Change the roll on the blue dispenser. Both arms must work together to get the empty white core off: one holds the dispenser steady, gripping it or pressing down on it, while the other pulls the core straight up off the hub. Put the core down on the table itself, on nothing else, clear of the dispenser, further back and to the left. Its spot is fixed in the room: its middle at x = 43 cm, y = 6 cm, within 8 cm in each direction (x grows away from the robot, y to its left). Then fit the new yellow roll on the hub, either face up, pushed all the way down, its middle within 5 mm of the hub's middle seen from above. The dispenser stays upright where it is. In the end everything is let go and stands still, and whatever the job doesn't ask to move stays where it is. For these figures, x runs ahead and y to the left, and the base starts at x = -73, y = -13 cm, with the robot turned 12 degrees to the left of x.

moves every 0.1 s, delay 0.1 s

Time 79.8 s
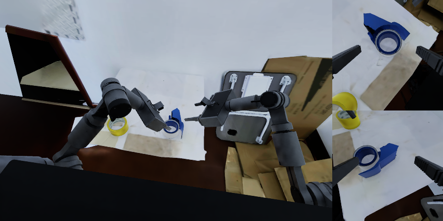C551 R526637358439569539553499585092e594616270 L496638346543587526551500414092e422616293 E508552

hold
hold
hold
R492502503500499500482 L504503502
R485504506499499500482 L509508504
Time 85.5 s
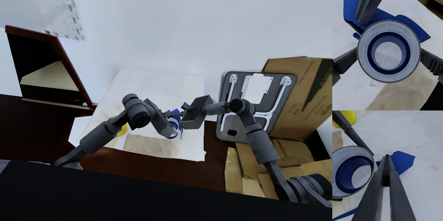C551 R508653365437568537551500586000e583614272 L505656351542587526553500415080e424618290 E508552

R502503499 L499480499
R502503499 L500481499
R502503499 L500483499
R502503499 L500490500
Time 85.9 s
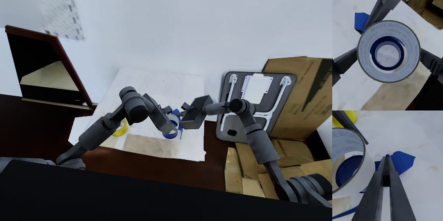C551 R508653365437568537550500586000e583614272 L505649350542587526553500415080e425617292 E508552

R502503499 L500497500
R502503499
R502503499
R502503499
R502503499
R502503499
R502503499
R502503499
R502503499
R502503499
R502503499
R502503499
R499499501 L493498502
R497495502 L486496503
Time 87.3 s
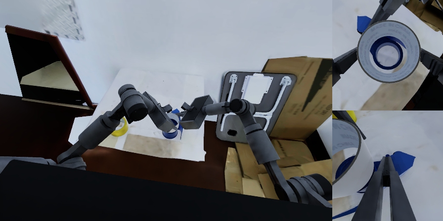C551 R508653365437568537550500586000e583614272 L504647350542587526553500415080e425616292 E508552

R500491500 L475494506
R504489497 L468492509500499500490
R513485492 L466493519500496500490
R521482487 L466493528500493500490
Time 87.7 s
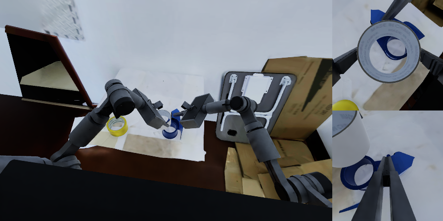C551 R509650363438570536550500587000e584614272 L494644354542587527554499416080e420616294 E508552

R531482482 L473495539500490500490
R537483478 L481498547500487500490
R537484478 L485498551500485500490
R535485478 L486498553500485500490
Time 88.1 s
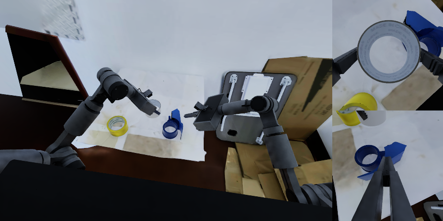C551 R522642356438570536550500587000e592617268 L483643371537587532567499426080e417612299 E508552

R527489483 L487498552501486500490
R519493489 L487498551501486500490
R509496495 L491505539500489500490
R503499499 L494511528500492500490
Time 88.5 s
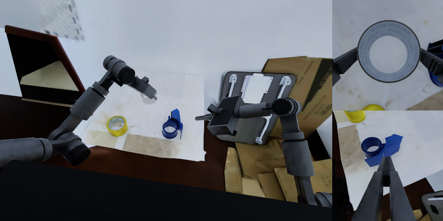C551 R532638350438570536550500586000e599619264 L477644392529587540581500442080e420605306 E508552

L497521514500496500490
L498528506
L499531502
L500532500
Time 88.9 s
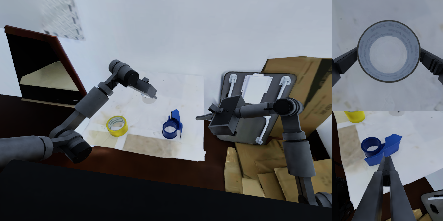C551 R532638350438570536550500586000e599619264 L476653398527587541584499446080e421604307 E508552

L500524499
L500517500
L500512500
L500508500
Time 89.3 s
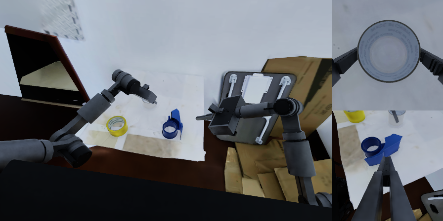C551 R532638350438570536550500586000e599619264 L476662398527587541585499447080e421606305 E508552

L500504500500500500514
L500501500500500500513
L500500500500500501508
hold
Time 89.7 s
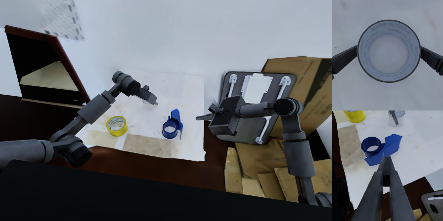C551 R532638350438570536550500586000e599619264 L475664398527587541585499447092e421606305 E508552

hold
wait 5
L500492500
L500484499
L500475500
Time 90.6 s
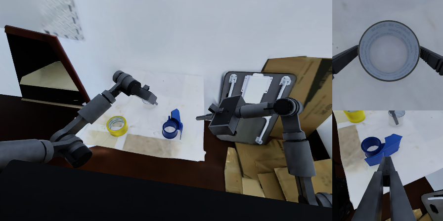C551 R532638350438570536550500586000e599619264 L475662398526587541584500447092e421606305 E508552

L500470500
L499469500
L497472498
L490478493499499500495
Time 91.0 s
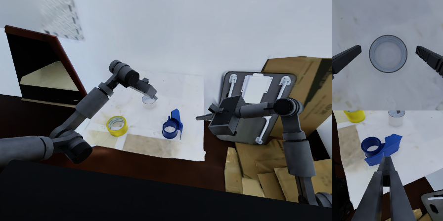C551 R532638350438570536550500586000e599619264 L475650397526587541584500446092e421604307 E508552

L484484488499499500495
L470492478498499501487
L459499469496499502489
L455502466495498503483
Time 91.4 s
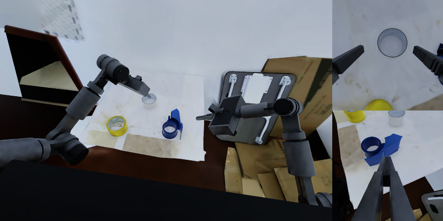C551 R532638350438570536550500586000e599619264 L466644390525588540585499447081e416607305 E508552

L455502465496498503487
L454502465496499503483
L454503465496499503487
L455502465496498502483
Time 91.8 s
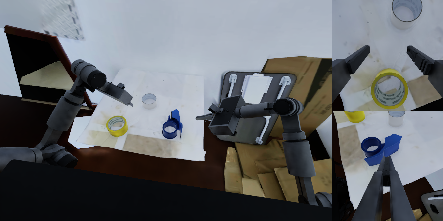C551 R532638350438570536550500586000e599619264 L447644376521591535586500449060e406613298 E508552

L455502465495498502487
L465508473497499502488
L476513482498499502493
L488516490
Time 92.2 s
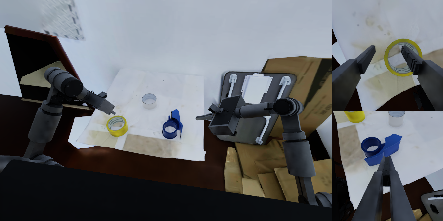C551 R532638350438570536550500586000e599619264 L431647363517594530587499452043e397618291 E508552

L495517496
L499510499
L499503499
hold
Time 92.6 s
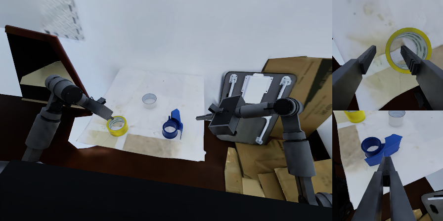C551 R532638350438570536550500586000e599619264 L429652361517594529587499452041e395620287 E508552

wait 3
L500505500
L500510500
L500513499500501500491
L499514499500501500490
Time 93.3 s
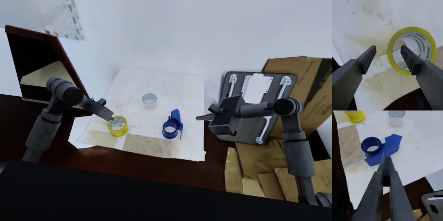C551 R532638350438570536550500586000e599619264 L429654361517594530587499451039e395621285 E508552

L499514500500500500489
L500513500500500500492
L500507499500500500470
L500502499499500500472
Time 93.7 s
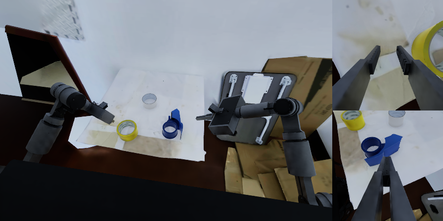C551 R532638350438570536550500586000e599619264 L429660361517594529587499451022e394622283 E508552

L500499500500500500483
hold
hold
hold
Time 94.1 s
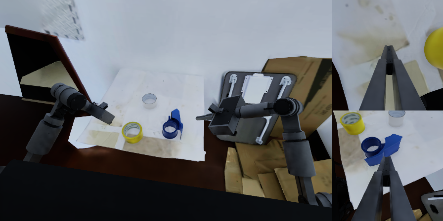C551 R532638350438570536550500586000e599619264 L429660361517594529587499451000e394622283 E508552

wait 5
L502494499500500500514
L504487499499500500508
L509480497500500500514
L513475496500501500509
L522483492500504500515
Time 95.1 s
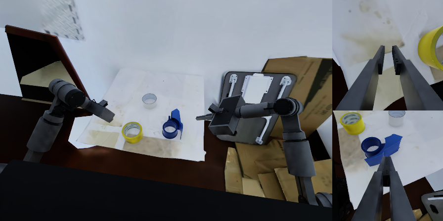C551 R532638350438570536550500586000e599619264 L431654360517594529587499451016e396621285 E508552

L529491490500505500510
L532498488500506500513
L532501487500507500508
L526501490500505500507
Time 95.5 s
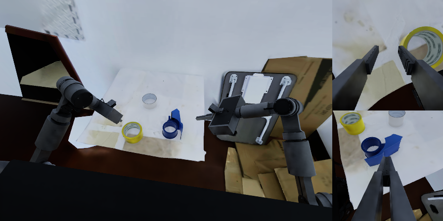C551 R532638350438570536550500586000e599619264 L443650356519594528583500444034e401621288 E508552

L519501493500504500500
L509501497
L502500499
hold
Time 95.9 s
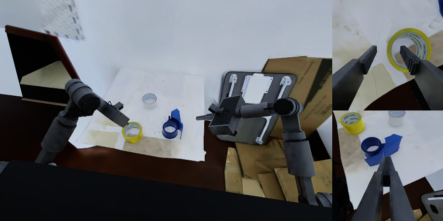C551 R532638350438570536550500586000e599619264 L450651353521594527580500440039e404621287 E508552

hold
L501506499
L501512498
L500515499500499499493
L500516499500499499493
